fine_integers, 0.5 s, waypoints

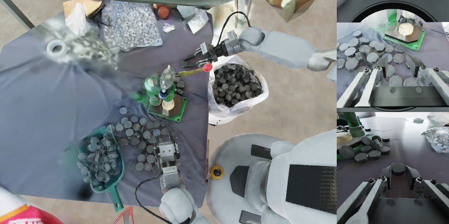R 426 -423 12, 82 43 -37, 46 -89 0, 31. L 426 -71 58, 35 -75 -56, -91 -42 0, 43. Camera 374 58 934, 7 -25 -97, -96 -27 0
42642,-42334,1159,-23373,-5723,-15777,3079,42638,-7119,5757,20241,-12915,10739,4284

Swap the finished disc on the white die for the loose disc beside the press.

42628,-42365,1061,-23381,-5731,-15772,1224,42219,-7857,4957,20067,-13254,10433,4167
